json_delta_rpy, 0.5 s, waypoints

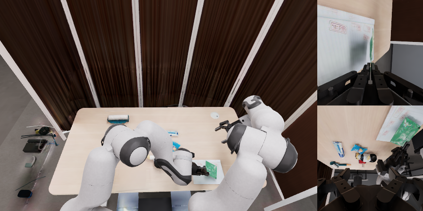R 457 -414 215, -16 81 -57, -98 -19 0, 85. L 272 -324 73, -9 -86 -51, -6 -51 86, 3. Camera -105 19 1128, 67 -4 -74, -2 -100 3

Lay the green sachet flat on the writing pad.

{"right": {"position": {"x": 0.0, "y": 0.0, "z": -0.1}}, "left": {"position": {"x": -0.2, "y": -2.8, "z": -27.1}, "rotation": {"roll": -0.9, "pitch": 0.2, "yaw": 0.2}, "grip": 0.38}}
